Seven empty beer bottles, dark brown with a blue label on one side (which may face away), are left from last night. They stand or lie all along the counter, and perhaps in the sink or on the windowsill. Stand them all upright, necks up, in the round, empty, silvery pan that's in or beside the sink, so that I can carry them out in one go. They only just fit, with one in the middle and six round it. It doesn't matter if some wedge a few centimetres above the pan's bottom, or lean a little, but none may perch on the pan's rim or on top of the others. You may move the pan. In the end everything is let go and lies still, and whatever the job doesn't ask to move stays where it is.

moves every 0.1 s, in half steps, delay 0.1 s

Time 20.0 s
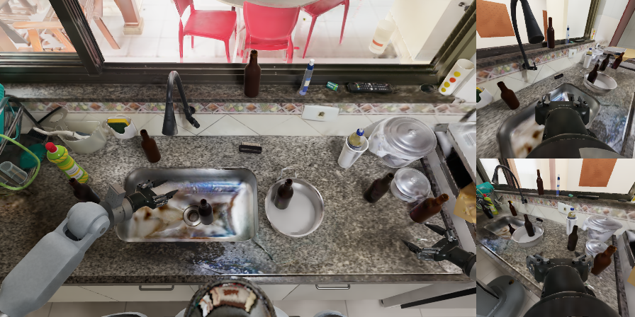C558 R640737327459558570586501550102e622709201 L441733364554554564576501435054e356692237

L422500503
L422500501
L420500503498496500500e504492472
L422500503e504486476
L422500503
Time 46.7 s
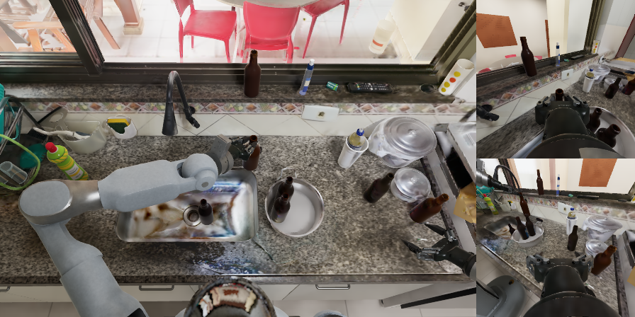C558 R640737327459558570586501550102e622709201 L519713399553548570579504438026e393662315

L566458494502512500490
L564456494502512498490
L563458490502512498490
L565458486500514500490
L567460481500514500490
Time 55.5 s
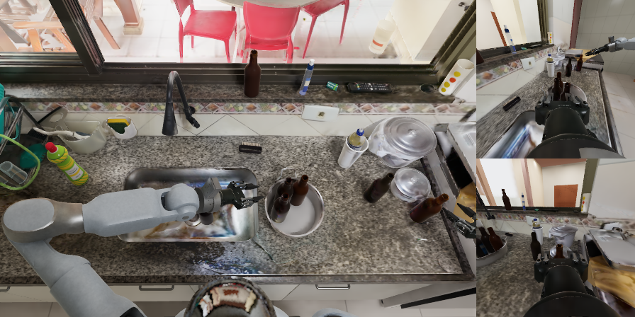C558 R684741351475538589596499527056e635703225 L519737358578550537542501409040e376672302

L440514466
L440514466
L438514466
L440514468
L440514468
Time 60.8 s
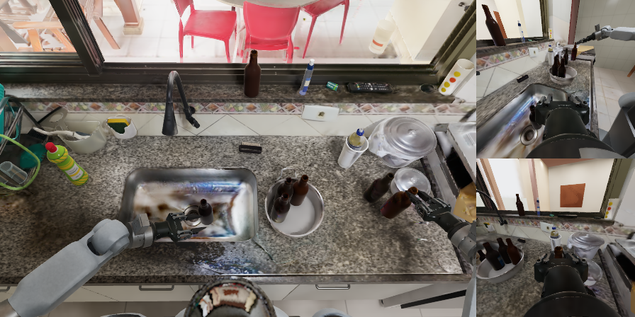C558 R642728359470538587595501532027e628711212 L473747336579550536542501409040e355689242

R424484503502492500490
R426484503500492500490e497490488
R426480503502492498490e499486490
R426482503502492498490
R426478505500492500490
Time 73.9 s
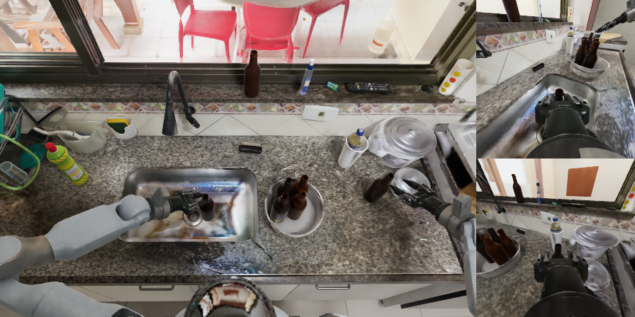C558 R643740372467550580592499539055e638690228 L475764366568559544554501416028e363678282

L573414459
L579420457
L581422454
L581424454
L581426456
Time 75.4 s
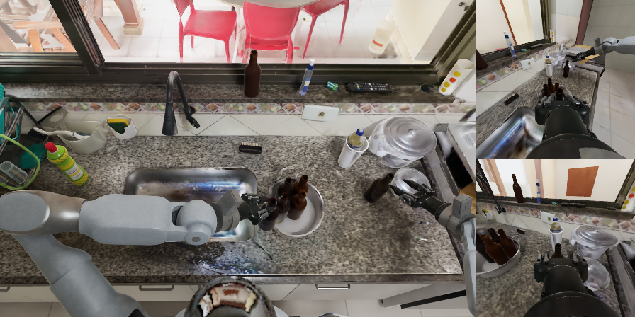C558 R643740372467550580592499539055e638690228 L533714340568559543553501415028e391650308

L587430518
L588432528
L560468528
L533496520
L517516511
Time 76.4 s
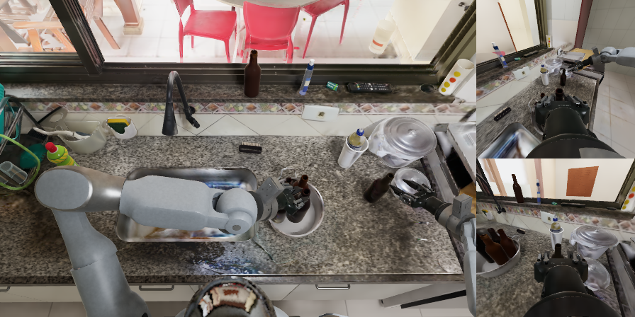C558 R643740372467550580592499539055e638690228 L553707345569558543553501415028e411643317

L507506508
L507506508
L506504506
L504502504
hold
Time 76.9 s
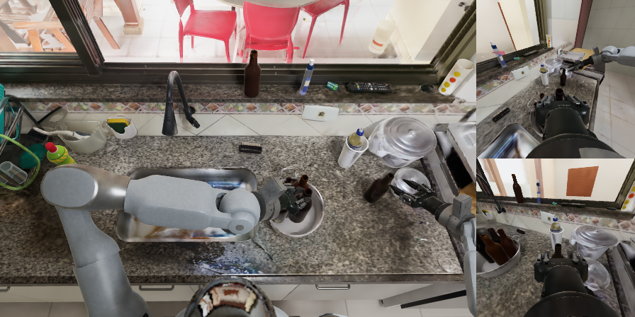C558 R643740372467550580592499539055e638690228 L555709345569558543553501415028e413644318

hold
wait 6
L498530500
L498560500498500498490
L496584494
L499554492
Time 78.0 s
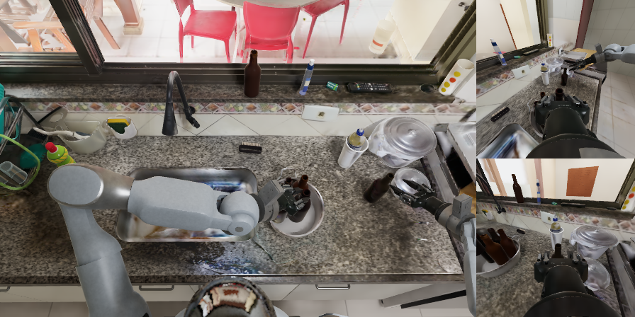C558 R643740372467550580592499539055e638690228 L555718347569557544553500415028e414648321

L500550494
L500558498
L496576494
L498556494
L500542496
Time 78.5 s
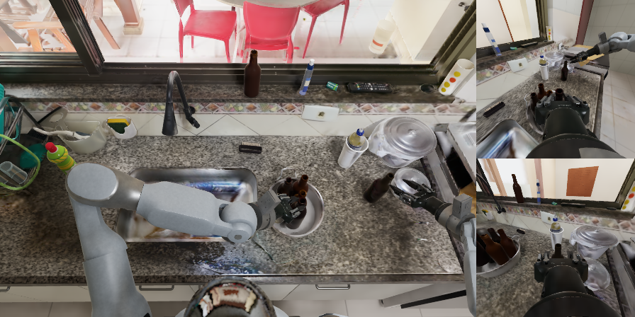C558 R643740372467550580592499539055e638690228 L554732346569558543553500415028e416655325

L500536498e501530512
L500534498e501530510
L500526500
L500518502
L500516502
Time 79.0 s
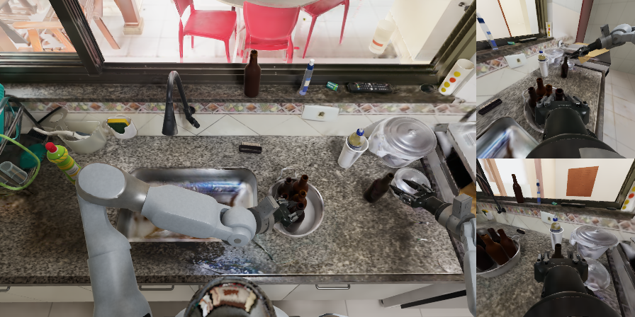C558 R643740372467550580592499539055e638690228 L554739346569558543553500415028e417660327

L500514500
L502512500
L502510500
L500510500e496516504
L500510502e494518502
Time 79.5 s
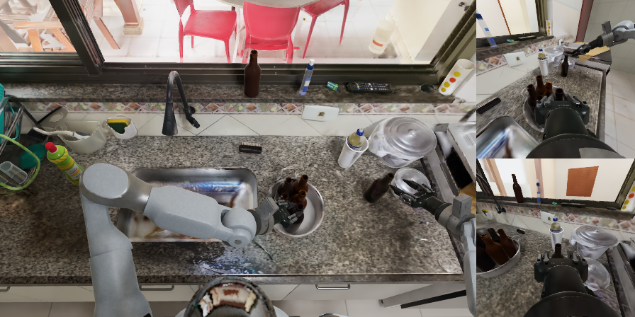C558 R643740372467550580592499539055e638690228 L555742346569558543553500415028e418662328

L500506502
hold
L500496500
L500496500
L500496500
hold
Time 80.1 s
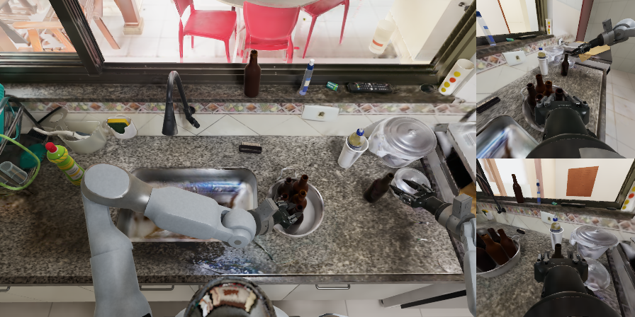C558 R643740372467550580592499539055e638689230 L555743347569558543553500415028e418664328

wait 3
R490514523
R481528545
R475532546498498500491
R482528537496500500491
R493516518498500500460 L500500500498500500514
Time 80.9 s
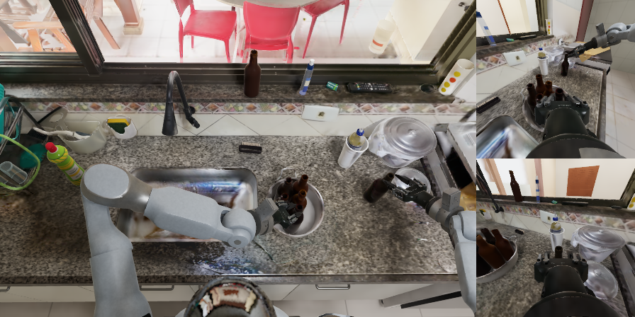C558 R640745381467550580592499539048e639688235 L555743347569558543553500415028e418664328

R496506506500500500460 L500500500498500500514
R502502498500500500463 L500500500498500500513
R502502498500500500475 L498504500498500500505
R500502498500500500474 L498504500
R502502498500500500474 L498504500
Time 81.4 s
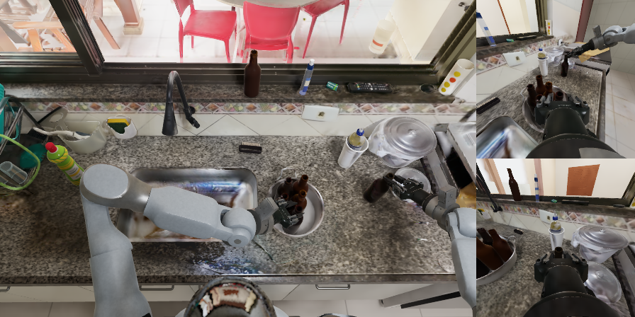C558 R639745382466550580592499539027e639688237 L555742347569558543553499415040e416663327

L500504498
hold
R500478498 L487476493
R498454498 L475450488
R484420497502496500490 L457424485
R468396496504492500490 L445422480
R453408489504488500490 L437438486
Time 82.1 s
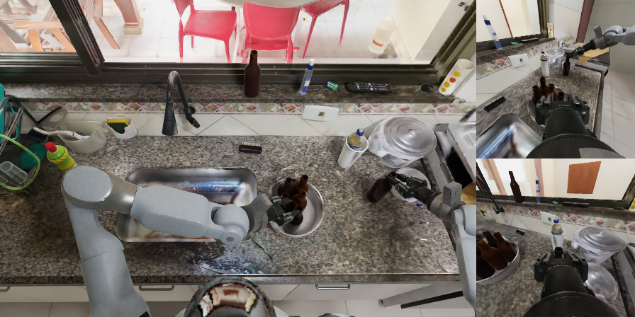C558 R637735380465552578591500541027e639689234 L546731345569559543554499416040e407659322

R445428486504486500490 L437458490e421498453
R445446484504486500490 L439474494e427508455
R441452482504486500490 L440474496
R434458478502484500490 L438474496
R434462476502482500490 L436478500
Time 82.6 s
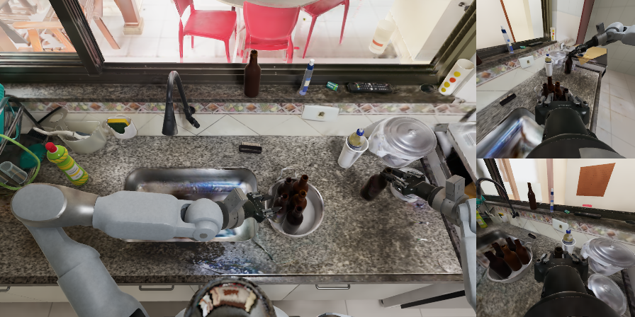C558 R622724374456552573585500552027e638690231 L529723345569558543553499415040e388658309

R436460478504484500490 L436480498
R436462476504484500490 L434478500
R434462476502484500490 L436478500
R434462476502484500490 L436480500
R434460476502482500490 L436480500
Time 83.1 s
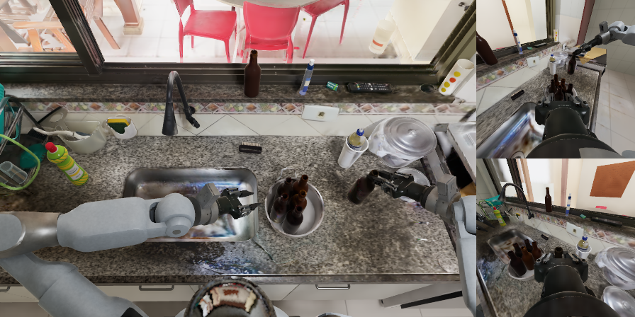C558 R607717368446551566577500563027e638691229 L513718345569558542553499415040e372661292

R436464476502484500490 L436480502e457508427
R436464478504484500490 L436478502e461508424
R432462475504482500490 L432478503
R436462476502484500490 L436480504
R434462476502484500490 L436480506
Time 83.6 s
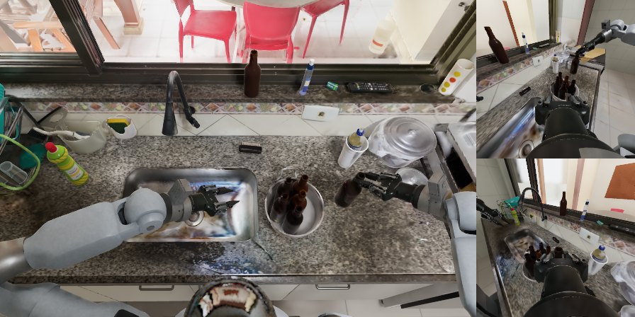C558 R592710361437551558568500573027e638692230 L496713345570558542552499415040e362667275

R430462475502482500490 L432478507
R432464475502482500490 L432476509
R432466477502482500490 L462484507e491510462
R432470477502484500490 L488494507
R438472476502484500490e503486510
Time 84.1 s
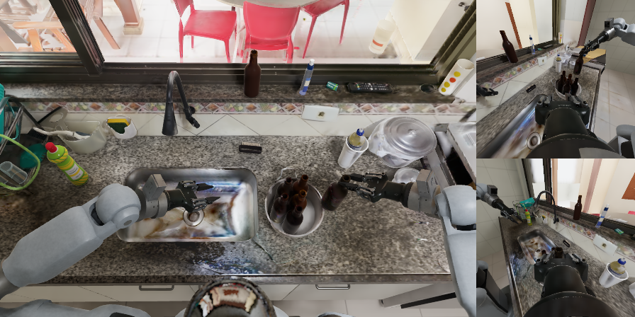C558 R576704355430551549557500582027e638691232 L485710346569558543553499415040e358673263

R457480483502488500490e502486506
R471502490502492500490
R477518492
R482520493502496500490 Le502484494
R485516493 Le501482492
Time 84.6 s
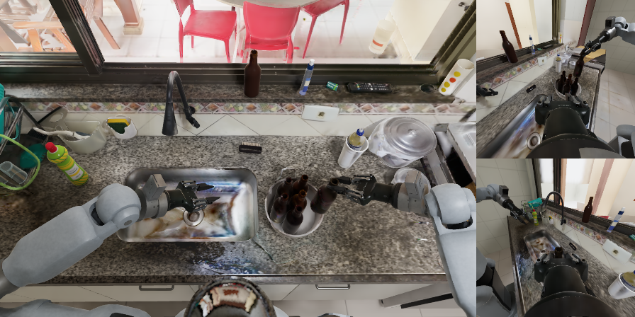C558 R568705352427551545552499586027e638689232 L485709346569558543553499415040e358673263

R488512495500496500490
R490508495
R490506499
R490504499
R490504497502496500490 Le501478492
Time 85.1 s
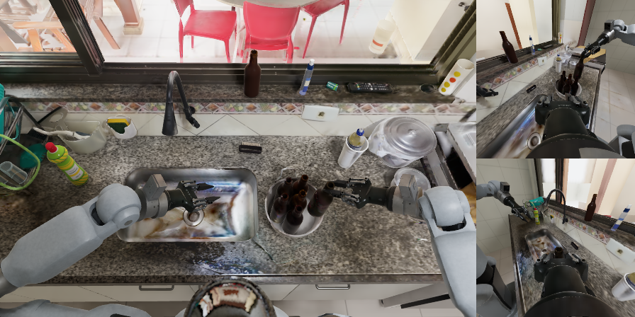C558 R566708351426552544551500586027e638689232 L485709346569558543553499415040e358671263

R492504497 Le503476492
R494504498
R494502498
hold
R498496500
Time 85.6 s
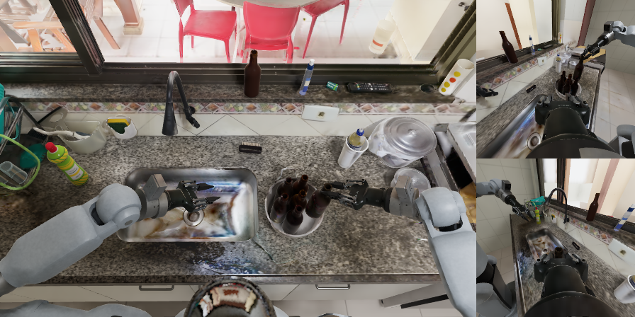C558 R565709350426551543549499587027e638689232 L485709346569558543553499415040e358668262

R500496502
R500496502
R500496500
hold
hold
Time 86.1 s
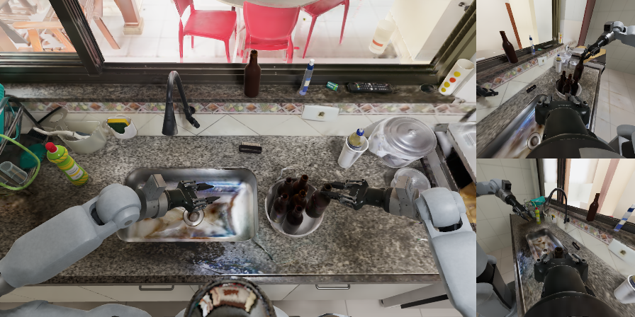C558 R565709351426551543549499587027e638689232 L485709346569558543553499415040e358668262

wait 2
R498528500
R496558500498500502490
R498582498
R498556498
R500554496
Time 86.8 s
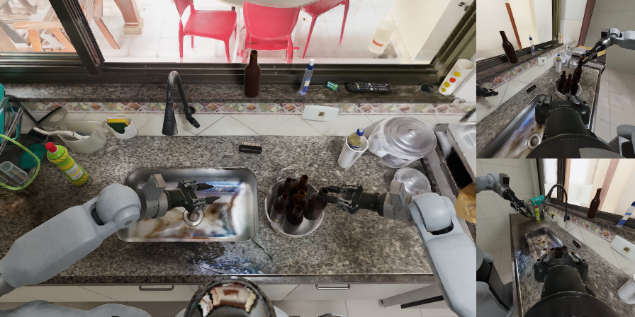C558 R565720351425551543549500587027e638688231 L485709346569558543553499415040e358668262

R500556498
R502562496
R500548498
R500540498
R500526498
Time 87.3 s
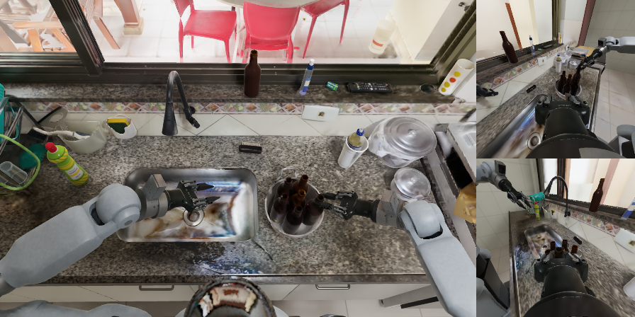C558 R565731351425550543549500587027e638688230 L485709346569558543553499415040e358668262

R498522500
R498520502
R498522502
R498520502
R498518502
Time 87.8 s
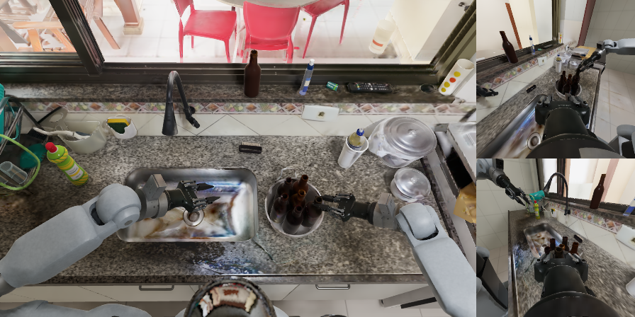C558 R564735351425550543549500587027e638688231 L485709346569558543553499415040e358668262

R498518500
R498516500e500510504
R498514500e500510504
R498508500
R498504500
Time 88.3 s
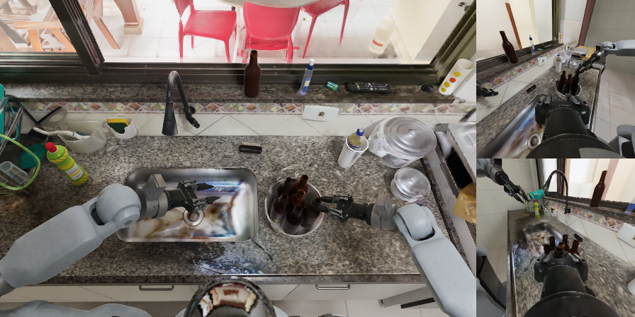C558 R564737351425550543550500587027e638688232 L485709346569558543553499415040e358668262

R498504500
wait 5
R500500500500500500515
R500500500500500500515
R500500500500500500513
R500502500500500500505
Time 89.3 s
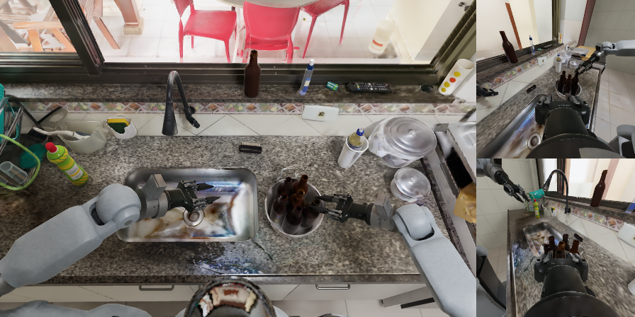C558 R564738352425551543549500587040e638689232 L485709346569558543553499415040e358668262

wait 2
R500500498
R508470499
R516442501
R508420534504508502500
R494418559504512504500
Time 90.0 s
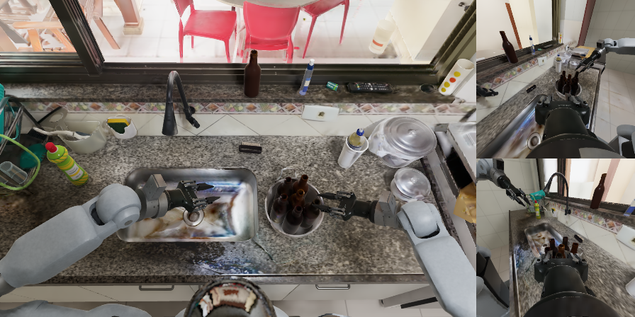C558 R566729354426550544551501586040e639689233 L485709346569558543553499415040e358668262

R474436564504510504500
R470456562504508502500
R470470556504508502500
R470472558504508502515
R468476558502508502515
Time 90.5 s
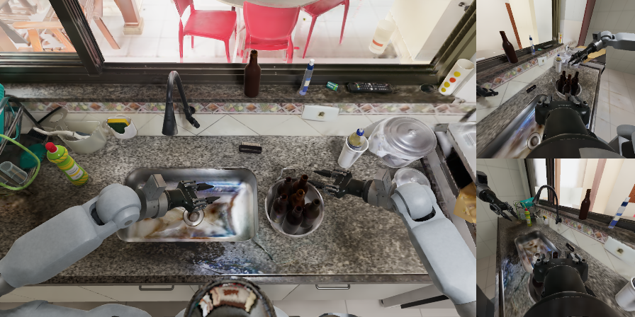C558 R559718369429547552559499581044e640687244 L485709346569558543553499415040e358668262

R466476558502506502511
R468476560502506502500
R468476562502508502500
R470476560502508502500
R468474558502506502500
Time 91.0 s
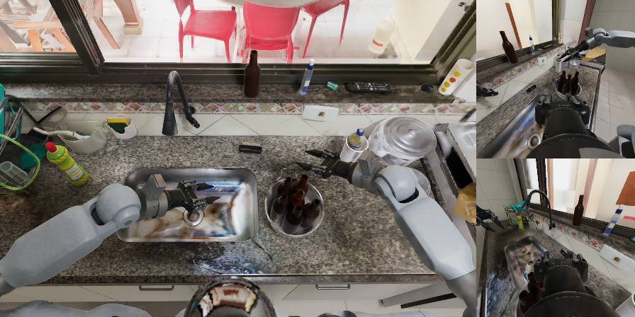C558 R551712384432545558564499577055e639684259 L485709346569558543553499415040e358668262

R470472562502506502500
R470472560502506502500
R472472560502506502500
R472472562502504502500
R474470562502504502500
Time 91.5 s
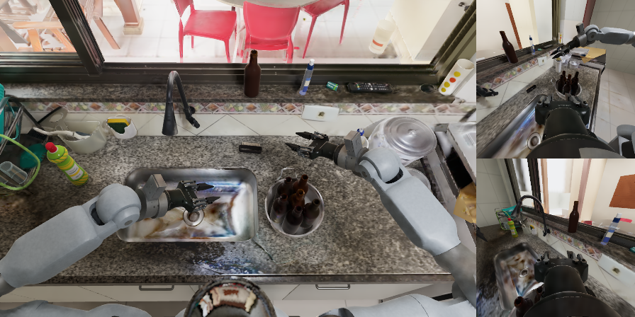C558 R543706400434543562568499574055e636680273 L485709346569558543553499415040e358668262

R474470562502506502500
R474468562502506504500e476468554
R474468560e473464552
R480470561500504500500
R478466564500506502500
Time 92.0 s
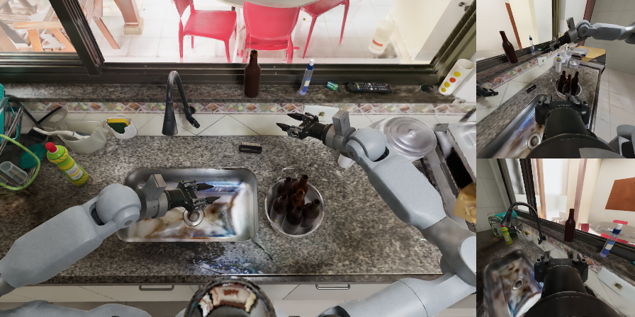C558 R536699415436541565571499571055e630675287 L485709346569558543553499415040e358668262

R476466562
R476464562502504502500
R478462562502506502500
R478462560e461466543
R475452568500506502500e449456550
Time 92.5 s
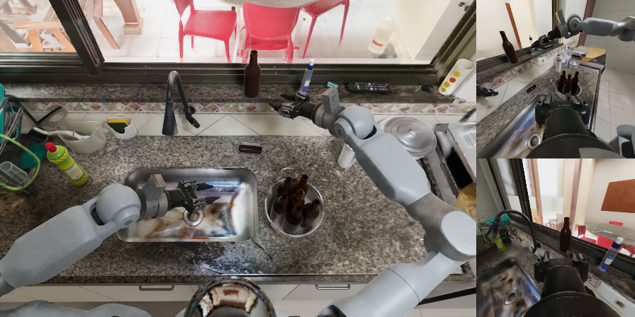C558 R530691430437539567573500568055e620669300 L485709346569558543553499415040e358668262

R473444582502508502500
R470434584502508500500
R469432582500508500500
R474446564502506502500
R481472543e456472525
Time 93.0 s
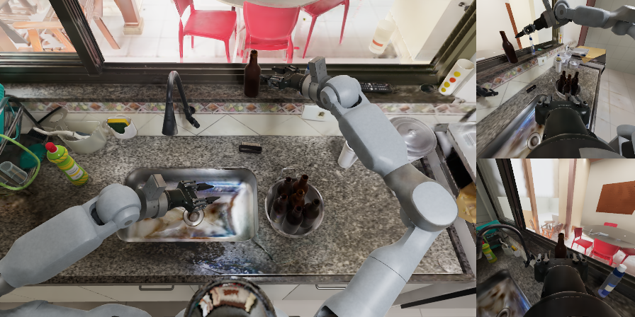C558 R522677448441539571577499564055e606661312 L485709346569558543553499415040e358668262

R490490529e469474514
R494492522500504498500
R493492518
R493494515
R495496512
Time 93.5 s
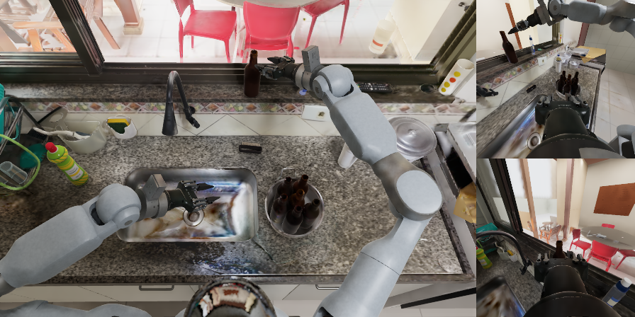C558 R519675454443538572578499562055e599657316 L485709346569558543553499415040e358668262

R497500512e484484503
R495500510e482480503
R497496512
R497494508
R500498504
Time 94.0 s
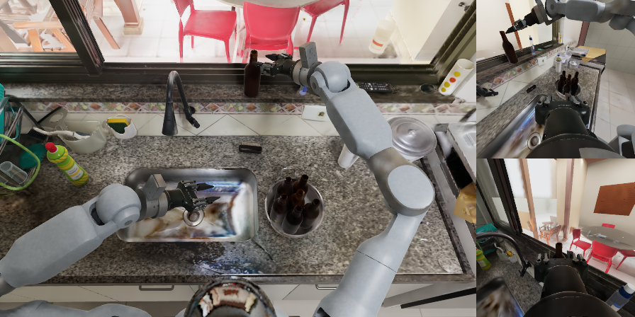C558 R518674456443539572578500562055e595655318 L485709346569558543553499415040e358668262

hold
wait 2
R485510521500502502500
R469520542
R463524543500502500491
R471518538502502500491
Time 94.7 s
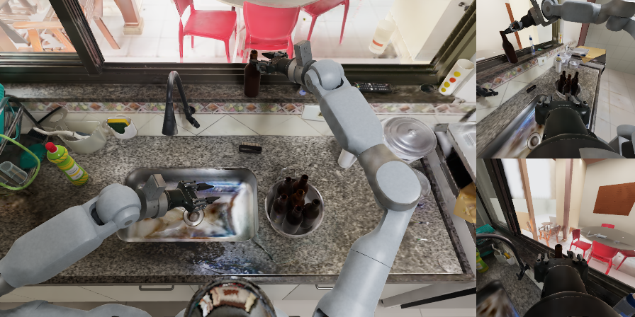C558 R513677462443538573579500562053e590657322 L485709346569558543553499415040e358668262

R490506523502502500460
R499504508500500500460
R504498502500500500463
R502500502500500500475
R500500500500500500475
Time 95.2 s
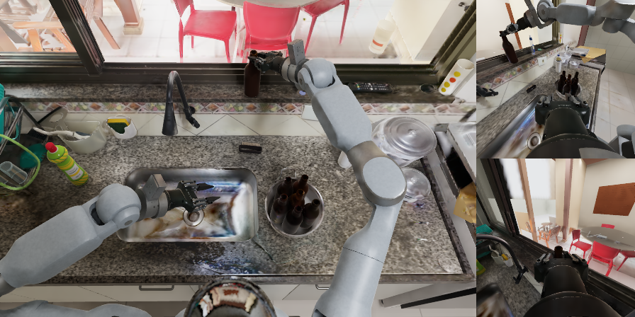C558 R512678465443538573579500561027e586658324 L485709346569558543553499415040e358668262

R500500500500500500475
R504478494
R507456485
R520450463502498500490
R530458444502496500490e557462454
R530474444e553466454
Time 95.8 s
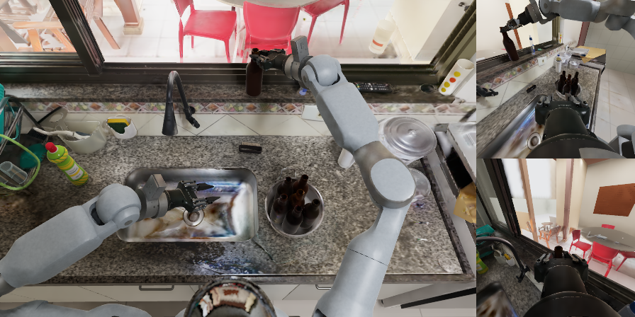C558 R515672458443538572578500562027e591655320 L485709346569558543553499415040e358668262

R528488444502496500490
R528500436502494500490
R534506434500494500490
R532506434
R530508434500494500490e552490446
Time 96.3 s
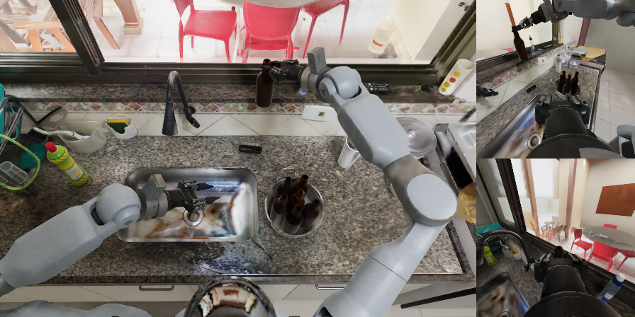C558 R523673444441539571576499565027e606651308 L485709346569558543553499415040e358668262

R530512436500494500490e549490447
R534510438502494500490
R534510436
R534510436500494500490
R534508436500492500490
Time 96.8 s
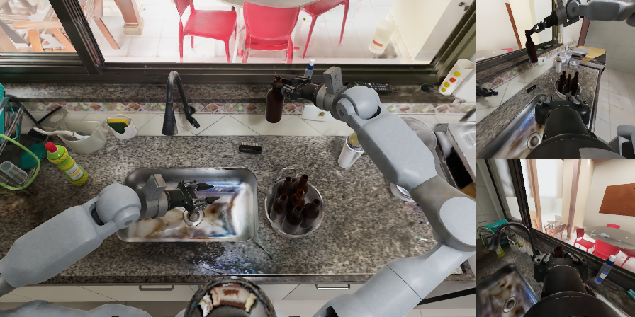C558 R531677428438539567573499568027e618652295 L485709346569558543553499415040e358668262

R538506437500494500490
R540508441500494502490
R538506439500492502490
R542506439500492502490e532512442
R542504441500494502490e530512442
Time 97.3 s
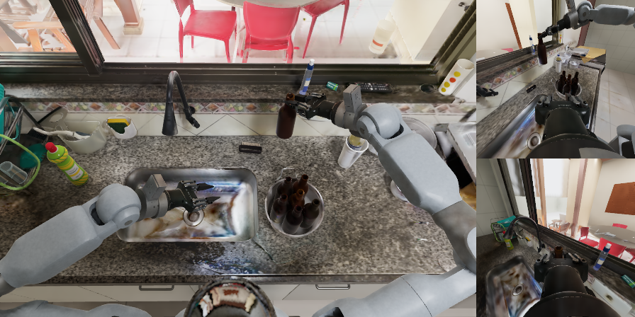C558 R541680413433540563568499573027e627657282 L485709346569558543553499415040e358668262

R544502443502494500490
R544504443502492502490
R544502445500492502490
R546502445500492502490
R546500445500492502490
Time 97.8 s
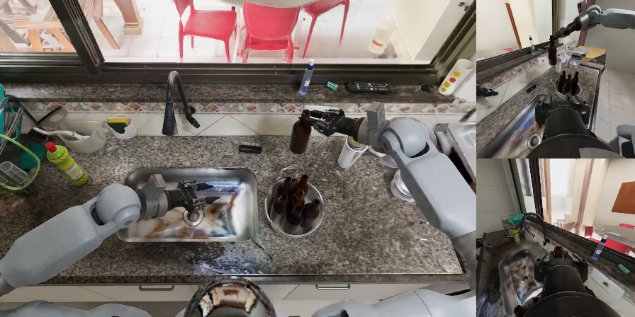C558 R552683398429540558563499578027e634663270 L485709346569558543553499415040e358668262

R549502449500492502490
R547502447500492502490
R546504445500492504490
R547504447502492504490
R542512445502492502490
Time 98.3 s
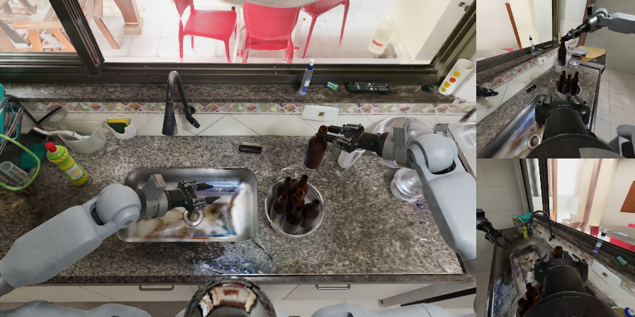C558 R564686384424540552557500583027e638672258 L485709346569558543553499415040e358668262

R538514443502492502490
R534516444500492504490
R517532451500494504490
R501546458502496502490
R491550460502494502490
